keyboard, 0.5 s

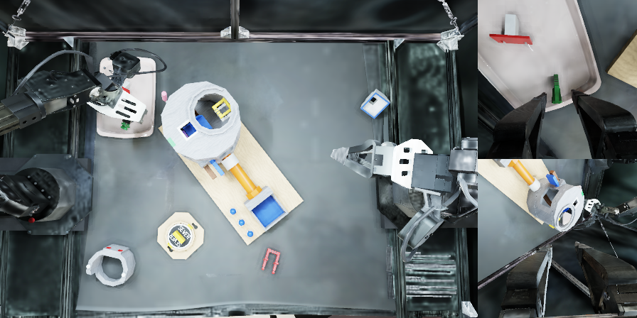R 177 494 56, -68 72 13, -73 -68 -4, 28. L -275 790 192, 0 100 0, 92 0 -38, 29. Camera 846, 2 99 10, 100 -2 0

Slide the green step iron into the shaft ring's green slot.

L> f10
